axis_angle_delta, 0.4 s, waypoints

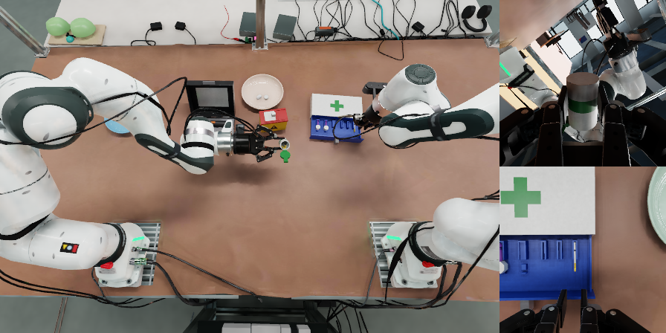R 439 -407 105, 12 -5 -99, -13 -99 3, 19. L 336 -64 183, -1 -100 0, 82 -1 58, 34. Camera -11 32 940, 33 2 -95, -1 -100 -3

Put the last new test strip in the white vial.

right position: 1.6 -0.4 -4.4; rotation: 0.86 -0.43 0.27 2.3; gripper: 2.0
left gripper: 0.0
